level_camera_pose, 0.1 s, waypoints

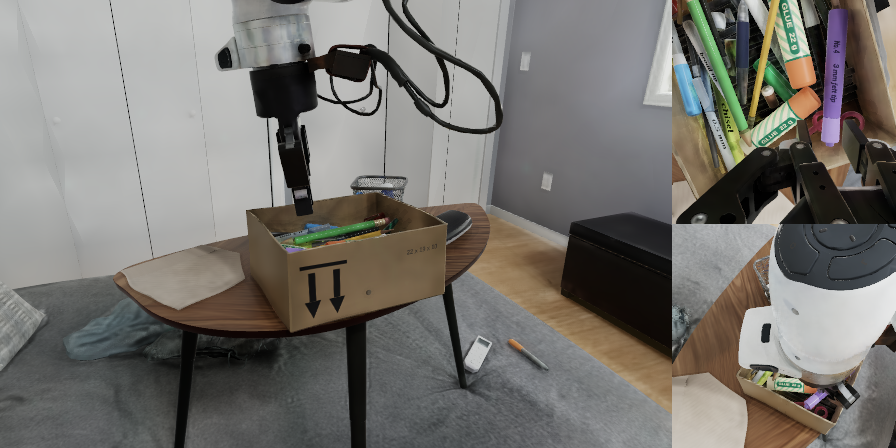R -47 161 574, 11 99 4, 5 3 -100, 30. Camera 309, -1 32 95, 100 4 0
R488540394511599504505503400030

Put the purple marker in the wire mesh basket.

R487541391510600501505501400031
